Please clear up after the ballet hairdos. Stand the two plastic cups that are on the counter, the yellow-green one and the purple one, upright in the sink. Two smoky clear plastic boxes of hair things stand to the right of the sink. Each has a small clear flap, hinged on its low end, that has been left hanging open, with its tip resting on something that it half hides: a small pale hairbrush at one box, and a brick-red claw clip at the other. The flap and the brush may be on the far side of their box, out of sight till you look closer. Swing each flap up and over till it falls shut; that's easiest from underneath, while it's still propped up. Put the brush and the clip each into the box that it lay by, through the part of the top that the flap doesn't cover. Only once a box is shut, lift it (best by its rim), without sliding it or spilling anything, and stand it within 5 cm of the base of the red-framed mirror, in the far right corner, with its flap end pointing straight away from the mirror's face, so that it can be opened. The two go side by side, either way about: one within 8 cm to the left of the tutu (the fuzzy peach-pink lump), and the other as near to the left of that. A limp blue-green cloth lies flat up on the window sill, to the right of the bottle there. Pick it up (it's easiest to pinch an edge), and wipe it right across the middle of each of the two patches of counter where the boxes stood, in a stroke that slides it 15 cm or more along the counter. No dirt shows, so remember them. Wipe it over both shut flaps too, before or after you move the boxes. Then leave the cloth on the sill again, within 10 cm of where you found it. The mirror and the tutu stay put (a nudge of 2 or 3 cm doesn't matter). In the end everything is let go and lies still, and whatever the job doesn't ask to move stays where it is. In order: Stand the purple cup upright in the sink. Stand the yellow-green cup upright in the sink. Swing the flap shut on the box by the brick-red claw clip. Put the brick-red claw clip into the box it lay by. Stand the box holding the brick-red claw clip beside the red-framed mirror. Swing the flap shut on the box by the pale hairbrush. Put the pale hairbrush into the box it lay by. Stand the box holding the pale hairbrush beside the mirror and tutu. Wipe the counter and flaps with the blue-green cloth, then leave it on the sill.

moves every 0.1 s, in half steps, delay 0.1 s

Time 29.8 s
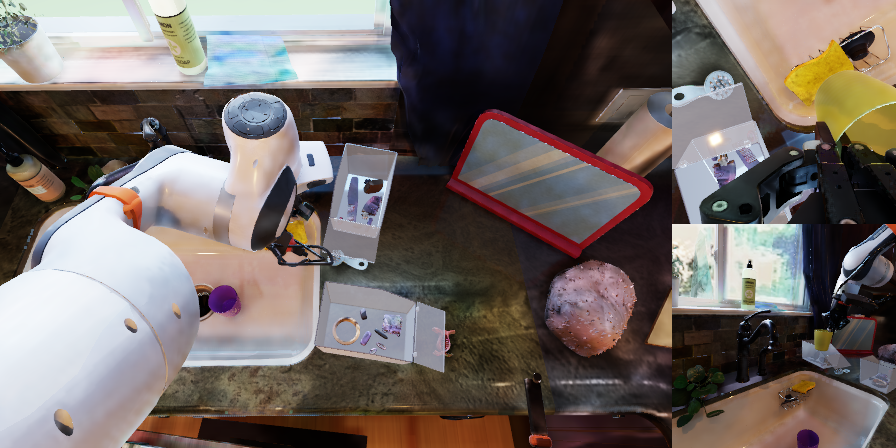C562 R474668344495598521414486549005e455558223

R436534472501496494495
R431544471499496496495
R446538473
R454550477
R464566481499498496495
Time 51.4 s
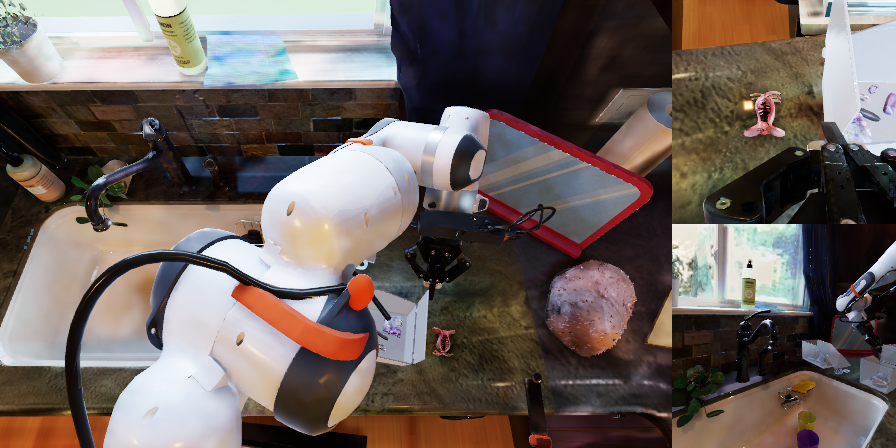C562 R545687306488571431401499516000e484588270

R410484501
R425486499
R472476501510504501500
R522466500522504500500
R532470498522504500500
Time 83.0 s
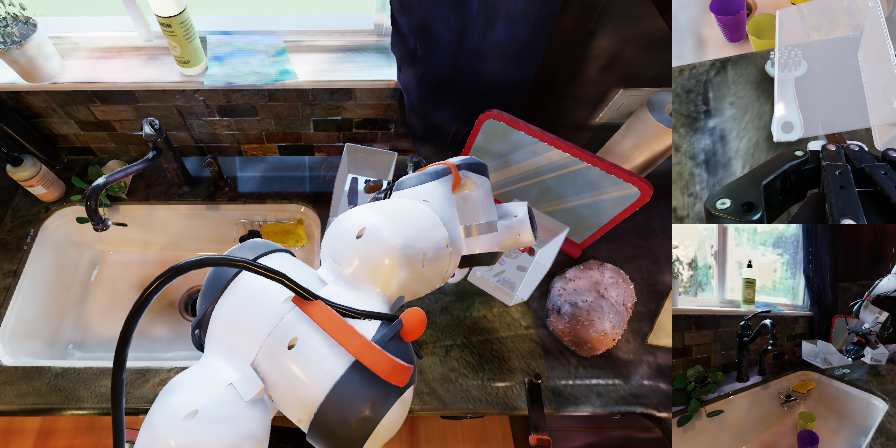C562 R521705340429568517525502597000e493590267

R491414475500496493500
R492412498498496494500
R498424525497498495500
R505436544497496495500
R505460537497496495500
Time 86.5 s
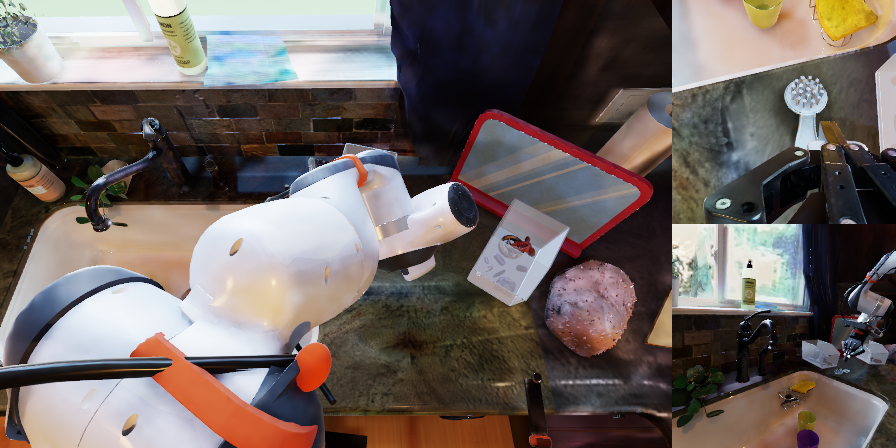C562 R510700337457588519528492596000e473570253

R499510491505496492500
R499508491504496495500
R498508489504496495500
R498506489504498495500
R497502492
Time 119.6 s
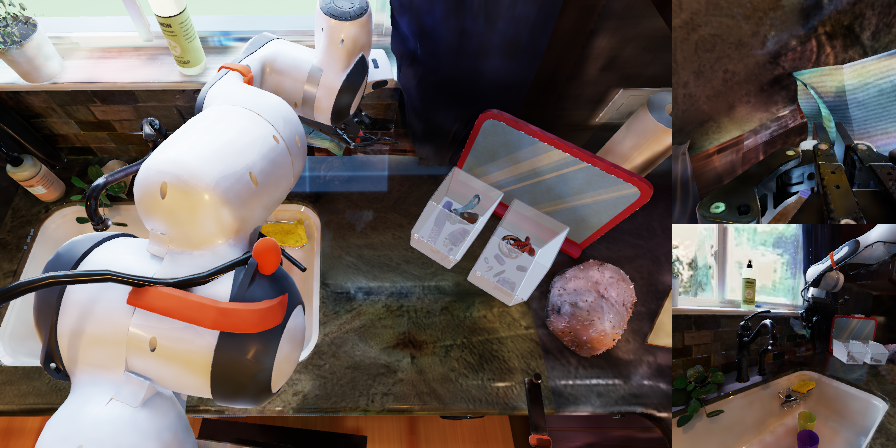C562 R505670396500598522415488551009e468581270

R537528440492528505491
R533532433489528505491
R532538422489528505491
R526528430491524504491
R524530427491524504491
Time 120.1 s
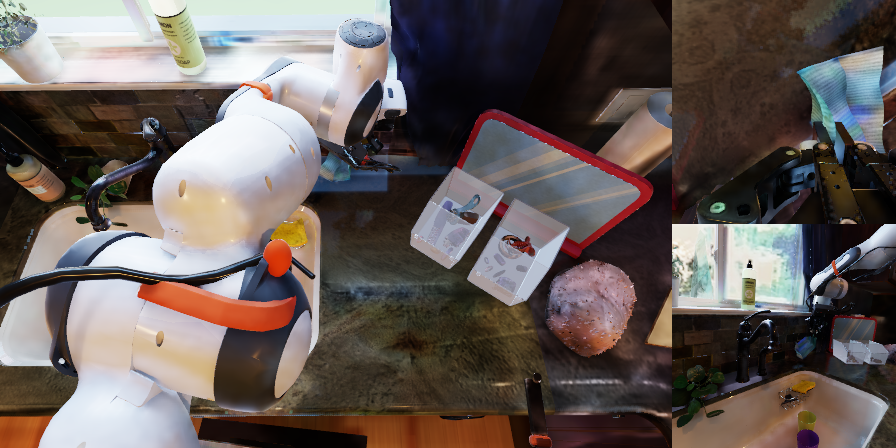C562 R512680388500599516424490564009e469582270

R521532422491524504491
R521538415491526504491
R516526425492522503491
R512526420493522504491
R510526417493524504491
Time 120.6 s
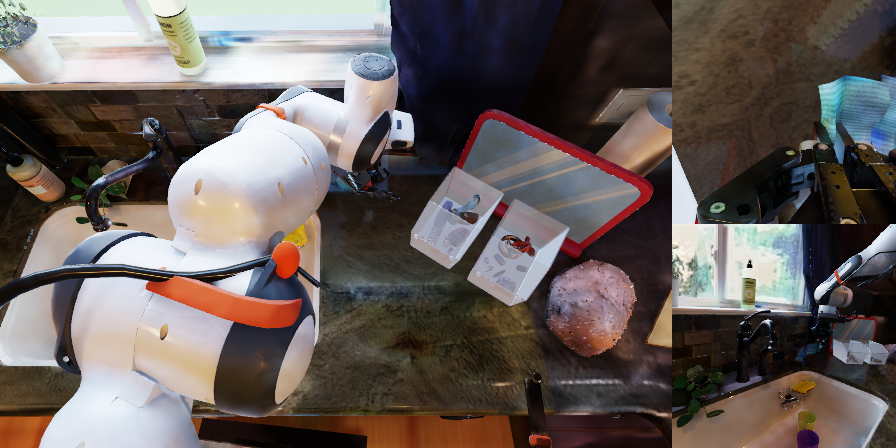C562 R517691378501600510432493573009e470582270

R510532410491526504491
R507522419492524503491
R503522417492524503491
R498522413492524503491
R497526404492526503491
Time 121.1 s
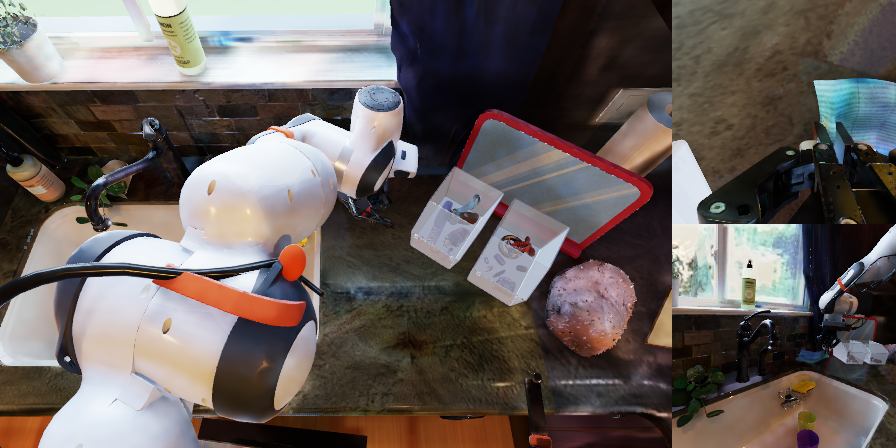C562 R519701367501600504441497581009e470581269

R496514417494522502491
R493506409497520502491
R488496401497520502491
R484492388497520502491
R483486401497516502491
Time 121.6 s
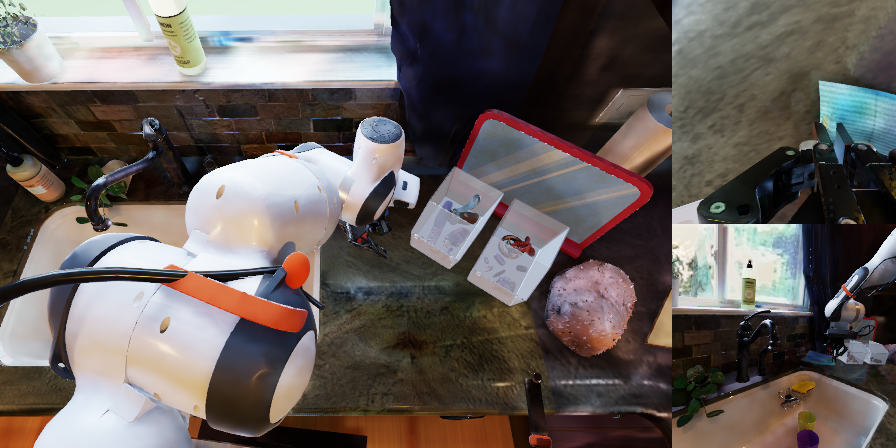C562 R520710354501600500450500587009e470579267

R479478399499514503491
R476476389499512503491
R473476379499512503491
R474476390498510501491
R473476389498510501491
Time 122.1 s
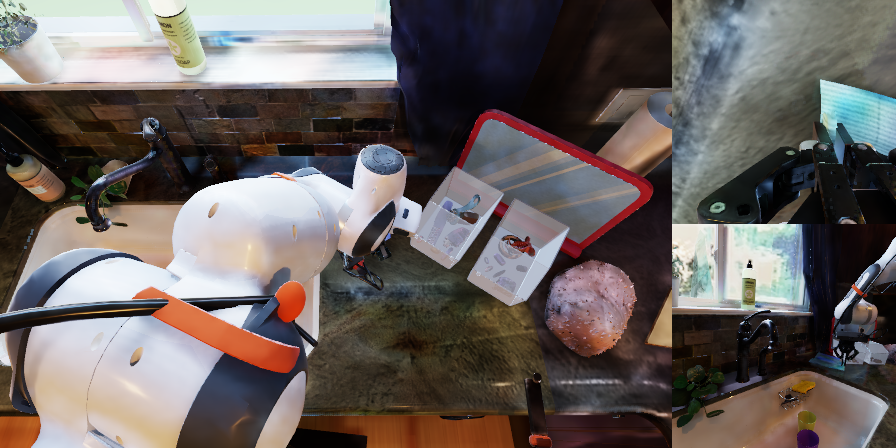C562 R519710340500600500455500589009e469573260

R472476384498510501491
R473478379498510501491
R476478394498508501491
R475476392497508499491
R476476389497508499491
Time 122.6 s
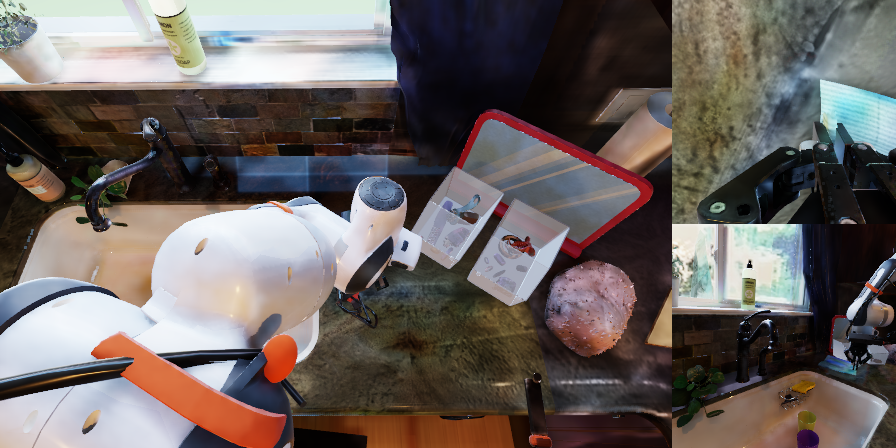C562 R517710324500600500459500591009e468567251

R476478382496508501491
R477478398498506501491
R478478397496504501491
R481478393494504502491
R482478385493504500491
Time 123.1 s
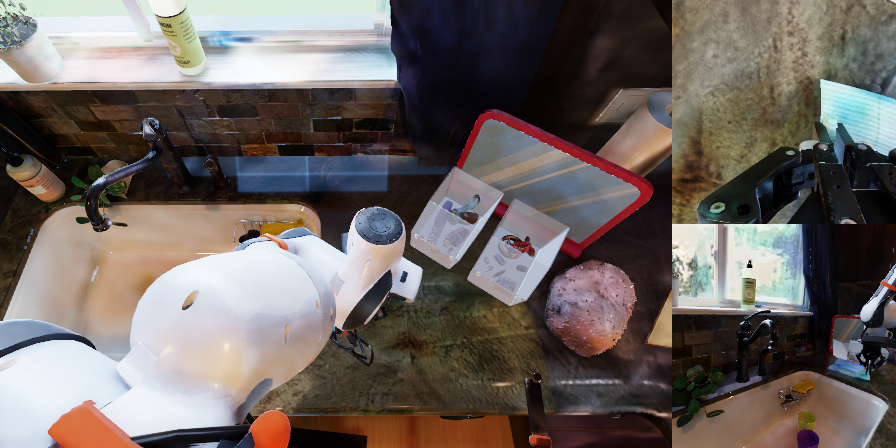C562 R516710308500600497461503592009e467563241

R486478402494504502491
R484478398493504500491
R483478394491502501491
R482480385489502502491
R483480401492504503491
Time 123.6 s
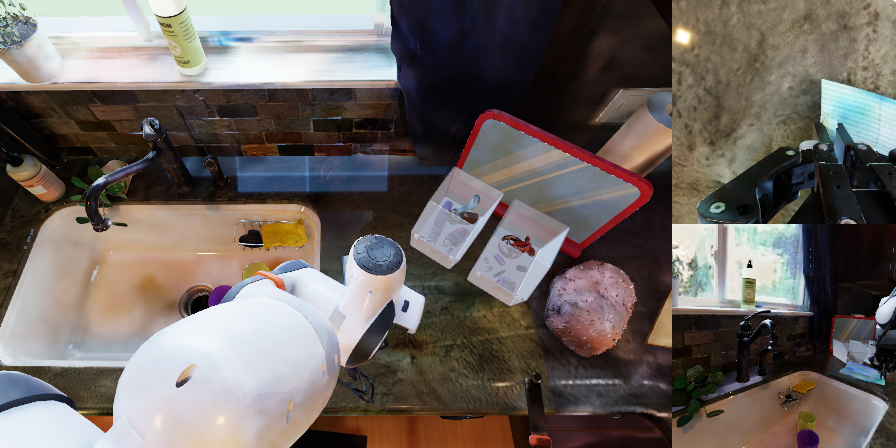C562 R516710293501600492461507592009e467560232

R483478397491504504491
R481478391489504502491
R481480383487504502491
R482480399489504502491
R485442412492500503491
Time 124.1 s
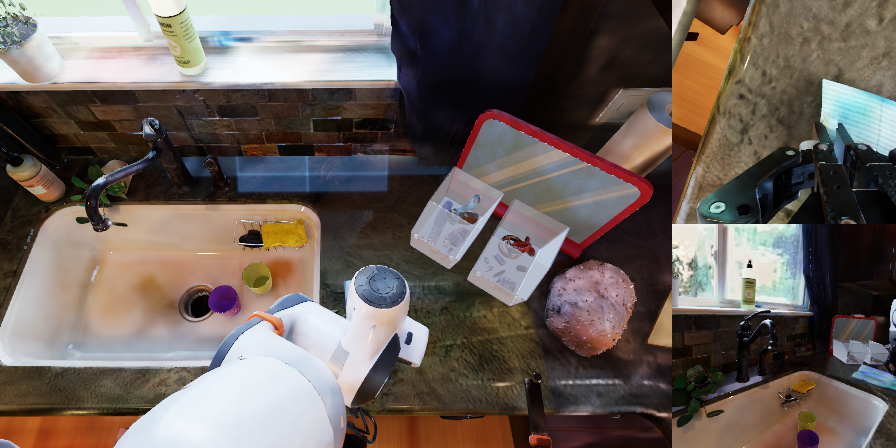C562 R516709277501599487461512591009e466559222

R492406422492498503491
R500364450497494502491
R505334475501490502491
R508318495503488501491
R511314502503486501491
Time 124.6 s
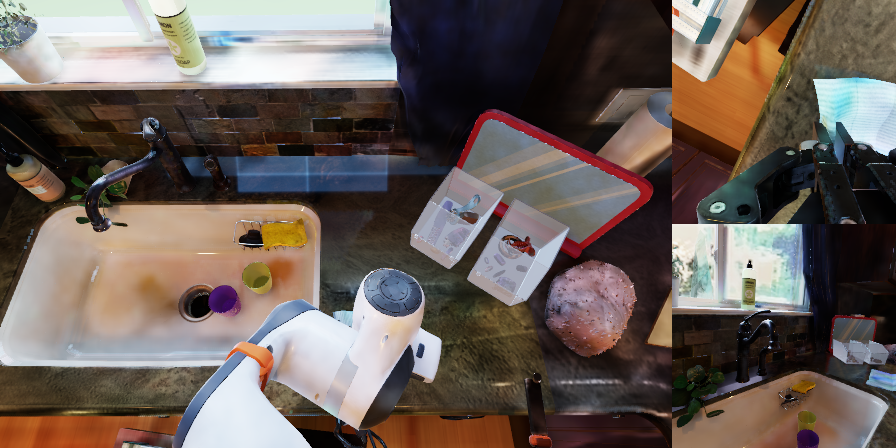C562 R517694270499599484459514590009e460558205

R523322506503486501491
R534332511501486502491
R561356520502484503491
R584376526502482503491
R593414525501484504491
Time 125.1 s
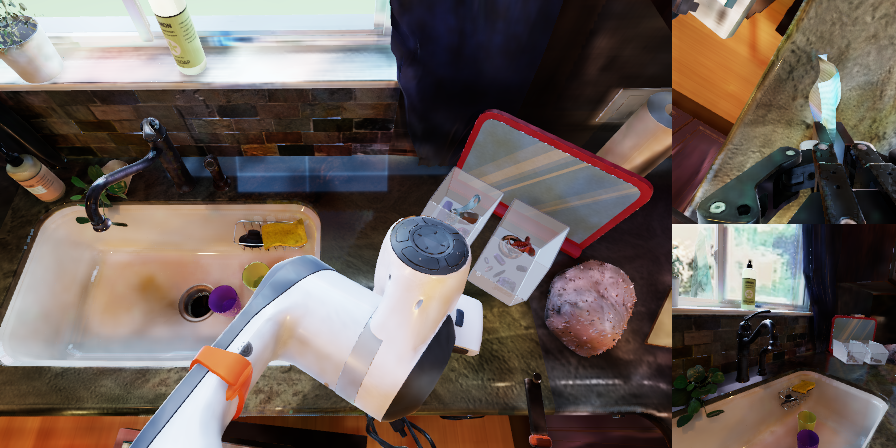C562 R525664276503599490450510586009e454560192

R596444519499486506491
R592466516496488505491
R570480509496490505491
R570480512498492504491
R575478516499490503491
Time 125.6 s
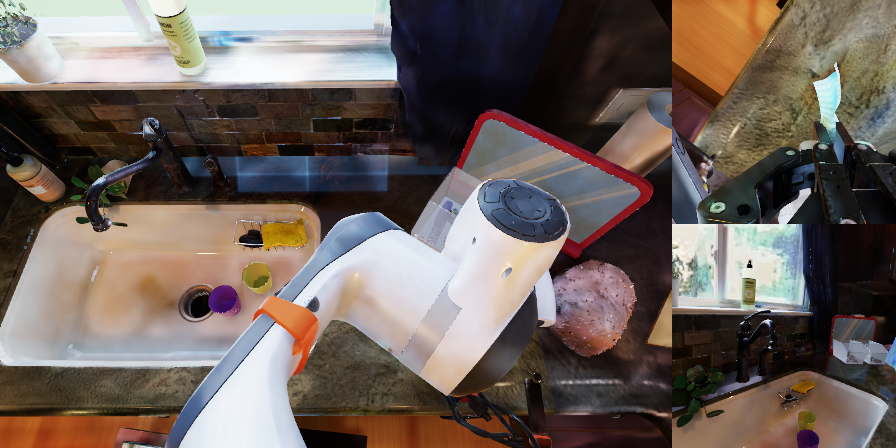C562 R542655281504600493442508581009e459559201

R586474518501490502491
R574476514501492502491
R578476516501492502491
R581476519503492501491
R591474522503490501491
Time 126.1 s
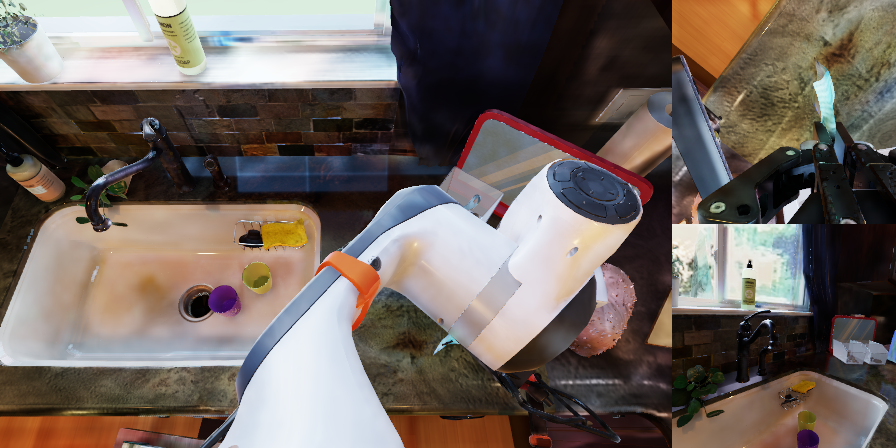C562 R555652285504600496436506577009e464558211

R576478515501492502491
R579478515501492502491
R583476517503490501491
R591474519503490501491
R578476514501492502491
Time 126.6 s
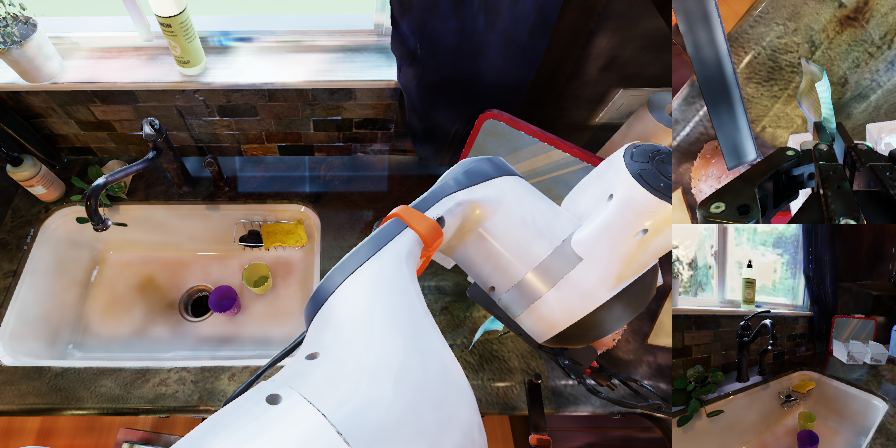C562 R570649290505600500431504573009e470559222

R581476511500492500491
R584476512501492502491
R590472513501490502491
R575474506499492503491
R575472506498492504491
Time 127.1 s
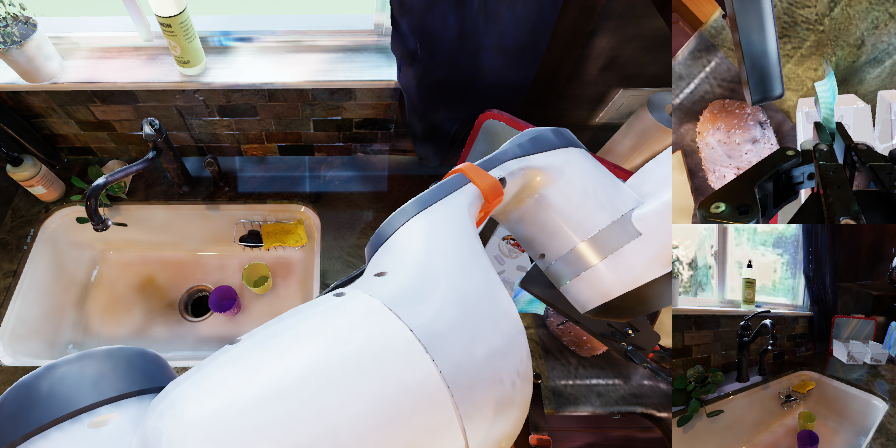C562 R585647296507600504427503568009e476563235

R578472509501492504491
R585468514501490504491
R572472508501492504491
R552488528499490506491
R533504550500490507491
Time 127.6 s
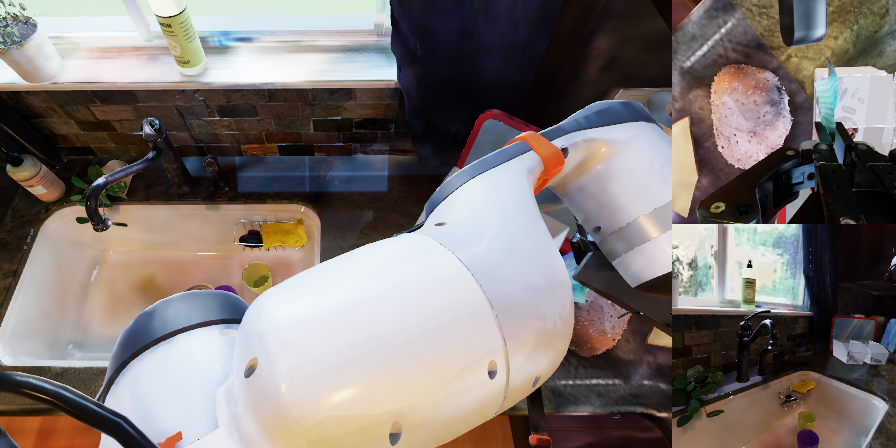C562 R599644300508599507423502563009e484570245

R519508552500490507491
R491516549497494507491
R466522539495498508491
R443524537495500508491
R449512524497504507491
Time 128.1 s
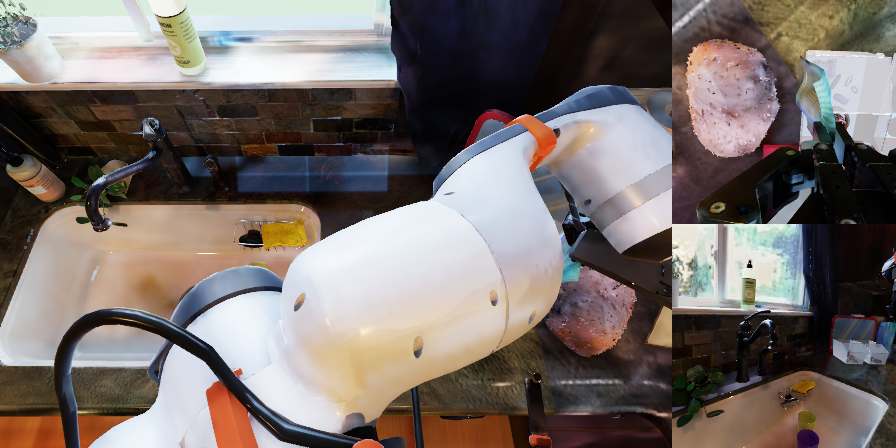C562 R600651311506600507419501558009e489576252

R440512522496506505491
R435514521498506504491
R427520524497506502491
R438512512497506502491
R431504512497506502491
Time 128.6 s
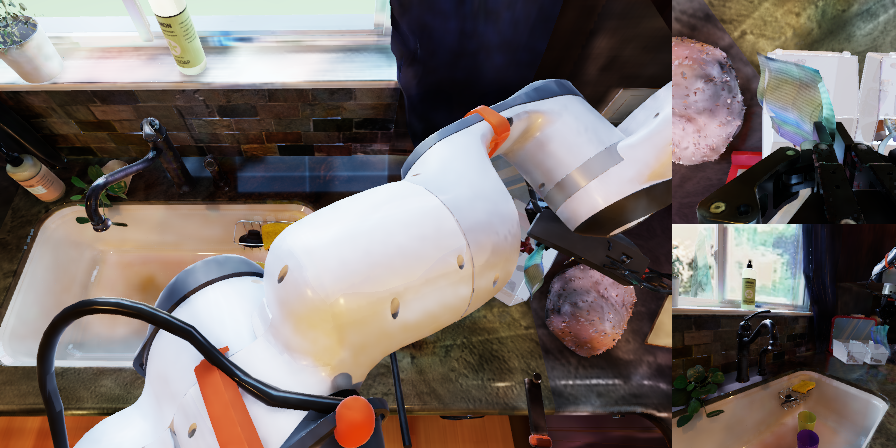C562 R591657321504600505418500558009e486576255

R426496515497506502491
R416494521498506501491
R428490511
R425486513
R423482514499504503491
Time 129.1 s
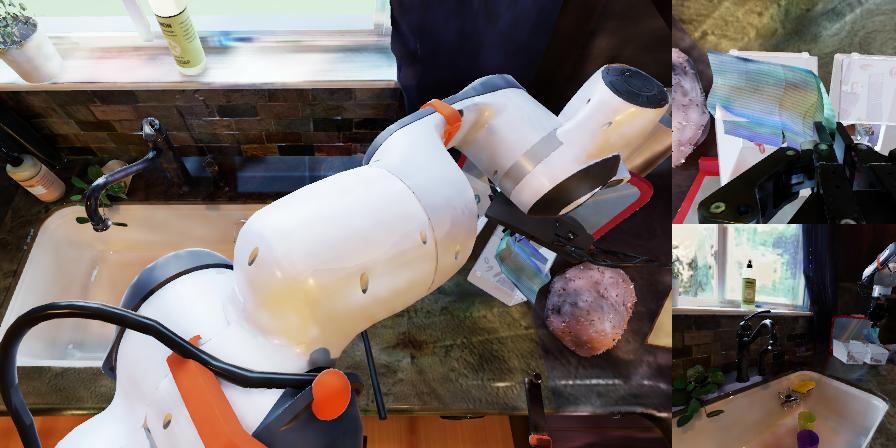C562 R579661330503600504418500558009e481575257

R415480520
R432480509
R429480513498506501491
R428478514497506502491
R419478519496506501491
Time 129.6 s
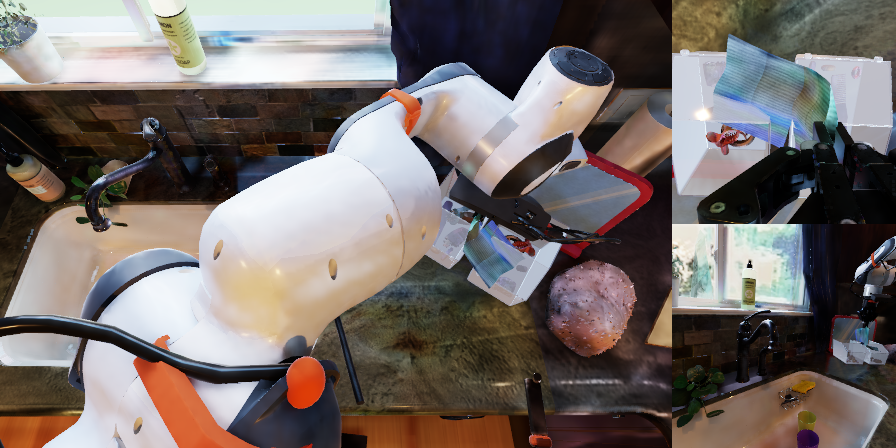C562 R567661338502600504418499558009e477574257

R434478509497506499491
R431470512
R431464512
R424458516
R438460504
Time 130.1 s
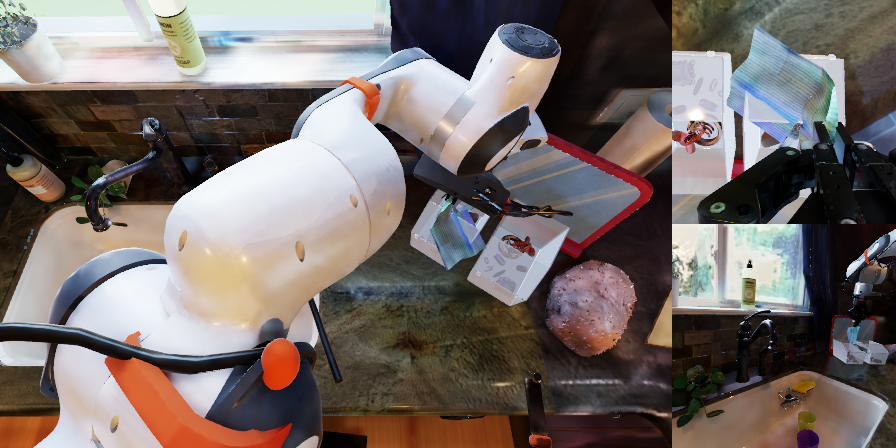C562 R555660347502600504419499558009e474573257

R427444512497504502491
R414426522495504503491
R403408530494506502491
R398394538494506502491
R430414517493506500491
